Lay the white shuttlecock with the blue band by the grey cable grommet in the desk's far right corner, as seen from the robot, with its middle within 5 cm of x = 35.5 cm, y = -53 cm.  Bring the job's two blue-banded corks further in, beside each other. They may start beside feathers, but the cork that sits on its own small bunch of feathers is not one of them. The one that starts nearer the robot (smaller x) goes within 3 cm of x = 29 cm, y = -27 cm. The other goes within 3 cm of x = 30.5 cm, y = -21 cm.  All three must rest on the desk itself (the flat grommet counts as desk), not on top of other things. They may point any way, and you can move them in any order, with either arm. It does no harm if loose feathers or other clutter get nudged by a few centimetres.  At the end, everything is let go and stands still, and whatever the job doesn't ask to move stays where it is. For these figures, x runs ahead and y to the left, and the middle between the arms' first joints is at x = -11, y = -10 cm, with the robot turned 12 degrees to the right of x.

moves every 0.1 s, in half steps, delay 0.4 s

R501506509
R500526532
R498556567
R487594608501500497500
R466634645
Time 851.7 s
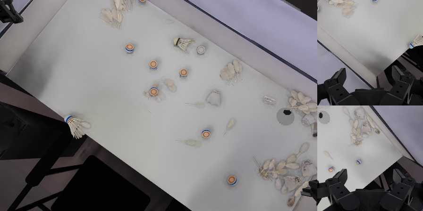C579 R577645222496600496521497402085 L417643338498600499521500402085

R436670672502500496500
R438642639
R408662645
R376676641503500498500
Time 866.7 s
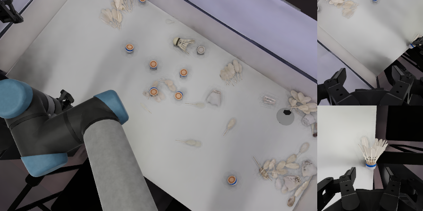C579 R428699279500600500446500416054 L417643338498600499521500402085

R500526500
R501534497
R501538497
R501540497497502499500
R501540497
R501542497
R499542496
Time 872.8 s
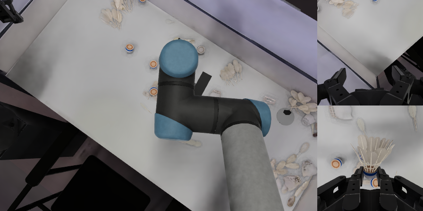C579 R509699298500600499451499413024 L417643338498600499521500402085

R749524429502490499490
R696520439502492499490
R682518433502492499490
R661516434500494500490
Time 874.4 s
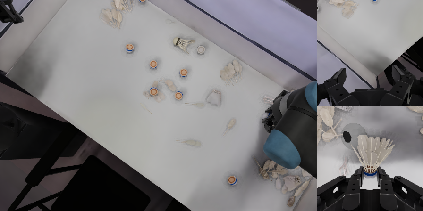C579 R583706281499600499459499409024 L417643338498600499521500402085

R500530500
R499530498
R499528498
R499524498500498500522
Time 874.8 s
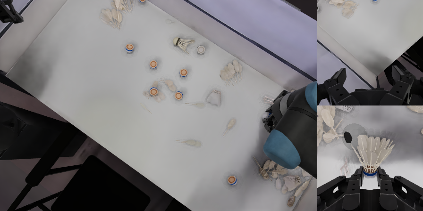C579 R583706281500600500459500409024 L417643338498600499521500402085

R499520498500498500522
R499516498500498500522
R499512498498500501522
R499490498498500501519
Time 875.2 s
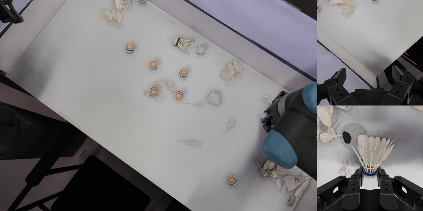C579 R583709281500600500459500409024 L417643338498600499521500402085

R499468498498500501505
R497426495498500501508
R495390493500500500508
R482378471500500500508
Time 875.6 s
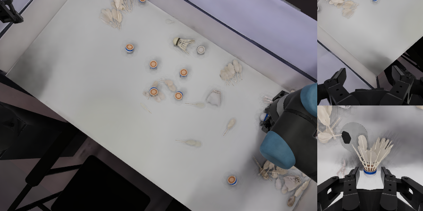C579 R583711281500600500460500408043 L417643338498600499521500402085

R471374450500500500508
R465396442
R464420440
R472448456
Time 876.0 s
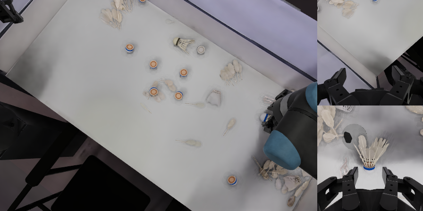C579 R583704280500600500460500408049 L417643338498600499521500402085

R481470469
R489484483
R493494490
R497498495
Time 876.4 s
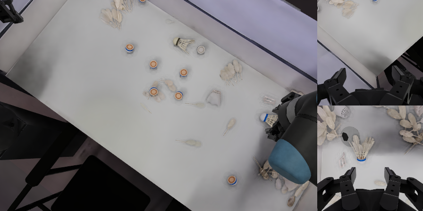C579 R580690275500600500460500408054 L417643338498600499521500402085

R498500497
hold
hold
hold
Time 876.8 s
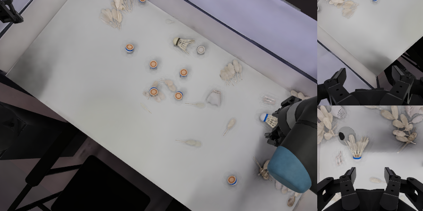C579 R578688272500600500460500408054 L417643338498600499521500402085

hold
hold
R493504490499504498500
R478516464496516498500
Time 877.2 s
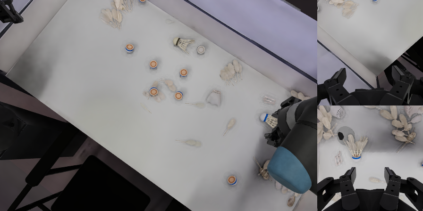C579 R578688271500600500460500408054 L417643338498600499521500402085

R454530425494532495500
R429548382492548491500
R407562343489562488500
R394574320487570485500
R391578313489572483500
R401572328490566482500
R422558362493552486500
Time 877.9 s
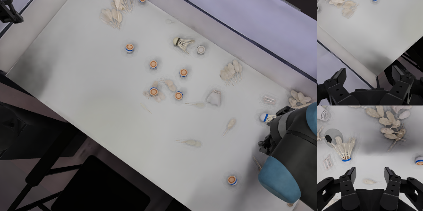C579 R575690266501600498453498412054 L417643338498600499521500402085

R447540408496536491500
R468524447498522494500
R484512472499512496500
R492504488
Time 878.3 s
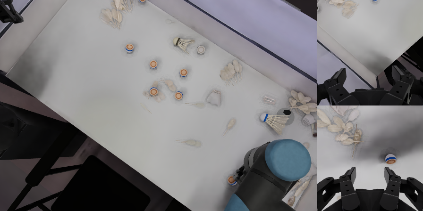C579 R562699244505599491430498429054 L417643338498600499521500402085

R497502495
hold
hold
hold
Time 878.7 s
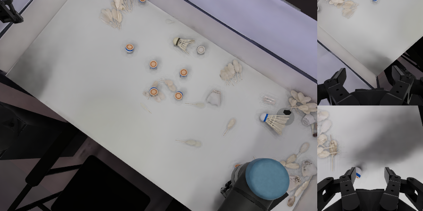C579 R556703233508599488420499440054 L417643338498600499521500402085

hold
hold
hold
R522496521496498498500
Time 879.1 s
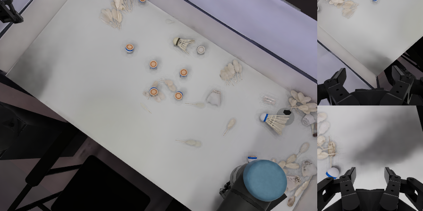C579 R555704233508599488419500441054 L417643338498600499521500402085

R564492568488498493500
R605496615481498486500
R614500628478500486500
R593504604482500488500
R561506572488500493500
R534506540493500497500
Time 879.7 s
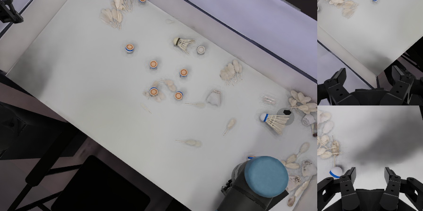C579 R558703236510599487419500441054 L417643338498600499521500402085

R516504520
R508502509
R502502503
hold
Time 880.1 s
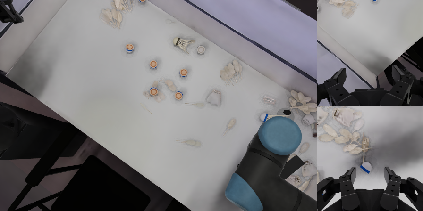C579 R570703248515597480420500441054 L417643338498600499521500402085

hold
hold
hold
hold
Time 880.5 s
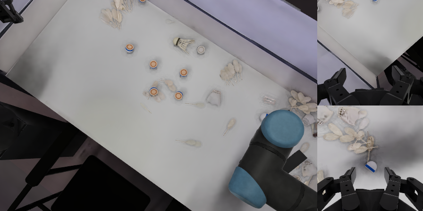C579 R571703250515597479420500441054 L417643338498600499521500402085

R501508497
R501516494
R503524493
R504530492
R506532491
R507534488
R507536488
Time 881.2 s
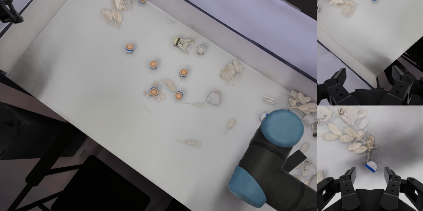C579 R571704250515597479420499441054 L417643338498600499521500402085

R507536488
R506528491500500500460
R504520492500500500460
R502512496499500498460
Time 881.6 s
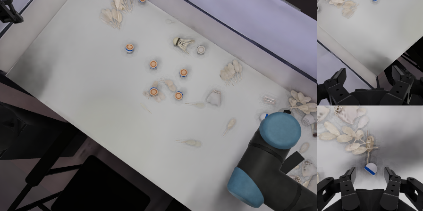C579 R572707249515597479420499441054 L417643338498600499521500402085

R502506496
R501504497500500500460
R501502497500500500470
R501502497500500500474
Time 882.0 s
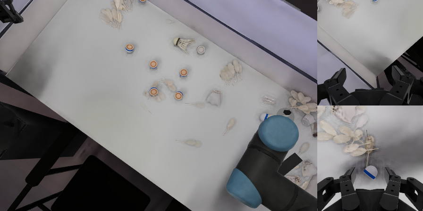C579 R572711248515597479420499441049 L417643338498600499521500402085

R501502497500500500474
R501502497500500500474
hold
hold
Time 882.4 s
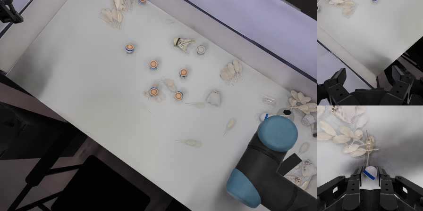C579 R572711248515597479420500441026 L417643338498600499521500402085

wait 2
R501484497
R501466497
R485432510
R471402525
R450390547
R431386562
R433404561
R436420556
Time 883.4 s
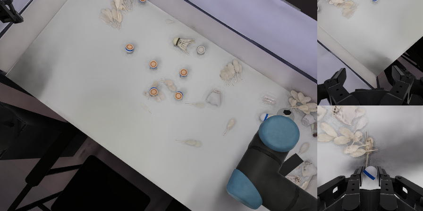C579 R572709248515597479420499441026 L417643338498600499521500402085

R455446541
R471464525
R484480516
R491488508
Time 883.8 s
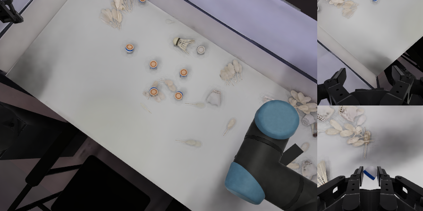C579 R566697253515596478420499441026 L417643338498600499521500402085

R496492505
R498494504
R499494503
R500496500
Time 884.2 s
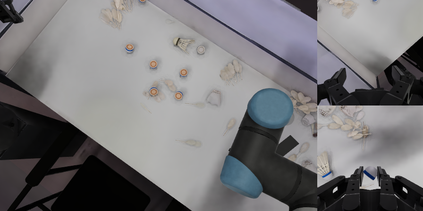C579 R561691258515596478420499441026 L417643338498600499521500402085

hold
hold
hold
hold
